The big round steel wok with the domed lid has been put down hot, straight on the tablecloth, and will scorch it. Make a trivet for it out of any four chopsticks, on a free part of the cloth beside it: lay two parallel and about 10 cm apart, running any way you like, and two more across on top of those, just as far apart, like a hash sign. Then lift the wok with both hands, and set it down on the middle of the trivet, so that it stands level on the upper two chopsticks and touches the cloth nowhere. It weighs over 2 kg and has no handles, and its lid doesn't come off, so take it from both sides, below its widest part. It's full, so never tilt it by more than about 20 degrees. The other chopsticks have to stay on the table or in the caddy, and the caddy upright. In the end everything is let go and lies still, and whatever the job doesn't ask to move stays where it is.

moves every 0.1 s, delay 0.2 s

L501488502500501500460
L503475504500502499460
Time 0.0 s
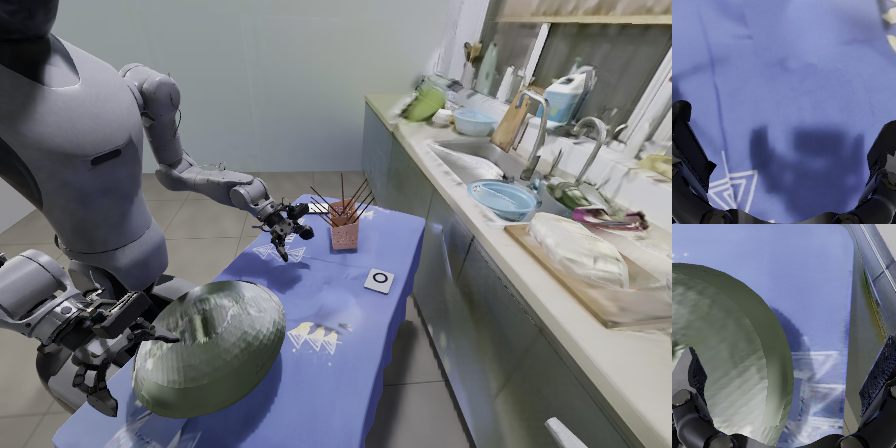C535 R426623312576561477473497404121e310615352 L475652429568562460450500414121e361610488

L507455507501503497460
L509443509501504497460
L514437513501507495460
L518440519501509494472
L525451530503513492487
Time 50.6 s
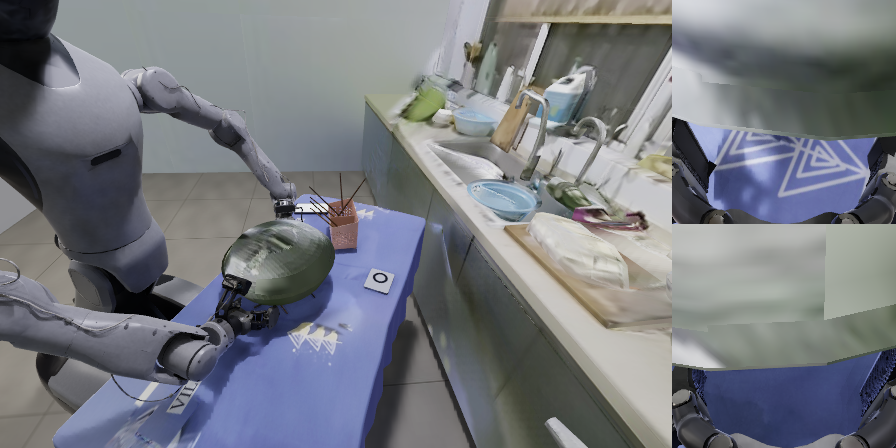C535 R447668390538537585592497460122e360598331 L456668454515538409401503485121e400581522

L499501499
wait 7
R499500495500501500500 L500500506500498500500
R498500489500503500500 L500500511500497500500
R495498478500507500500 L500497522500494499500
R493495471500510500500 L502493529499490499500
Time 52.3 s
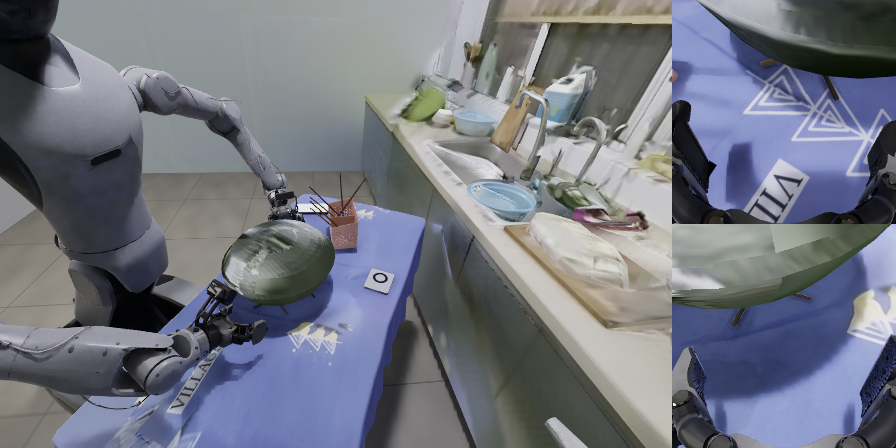C535 R444662374556537574581496441122e343598317 L456662471536537415407503462121e394572531

R497499495 L498498504
hold
L501498500
L502498501
L502498501
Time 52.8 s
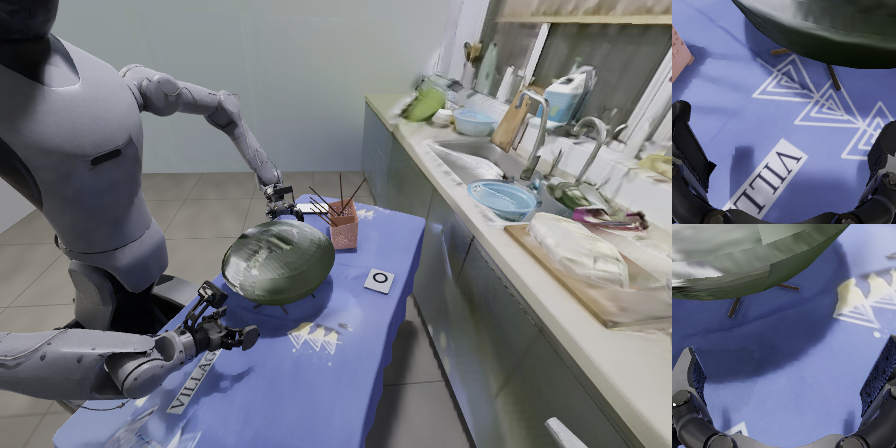C535 R442660371559538572578496438122e338597314 L455661474539538416409503459121e393567534

L502498501
L502498501
L502499501
L502499501
hold
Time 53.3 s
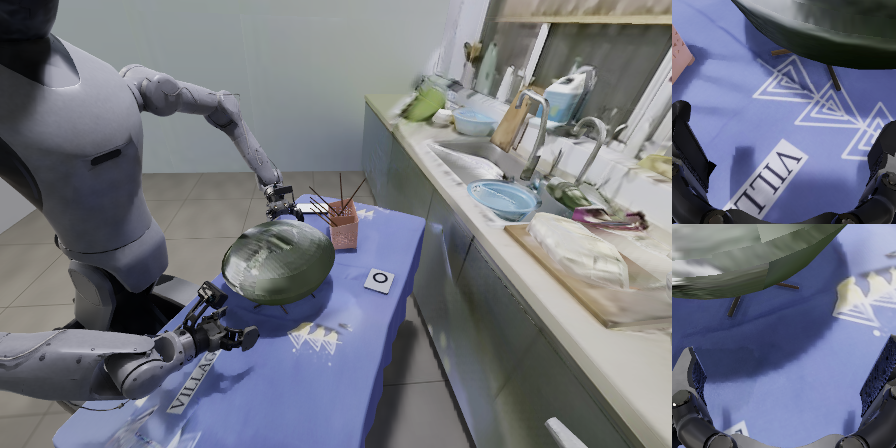C535 R442660371559538572578497438122e337597314 L455661474540538416409503458121e393567534

hold
hold
hold
hold
hold
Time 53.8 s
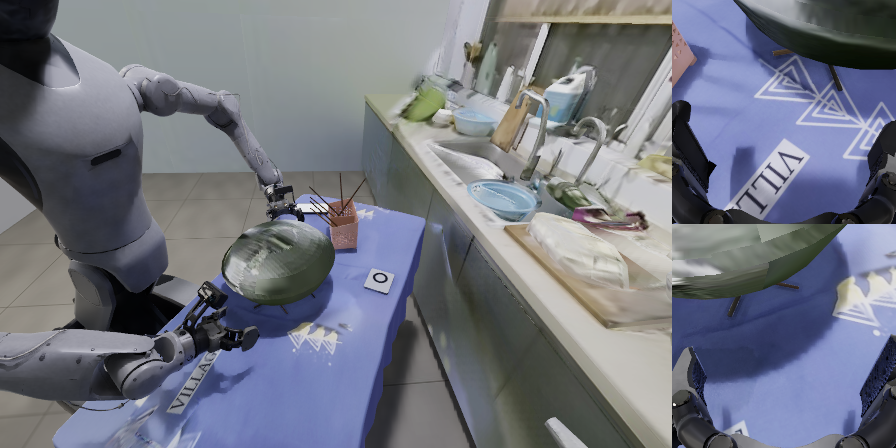C535 R442660371559538572578497437122e337597314 L456661474540537416409503458121e393567534

done
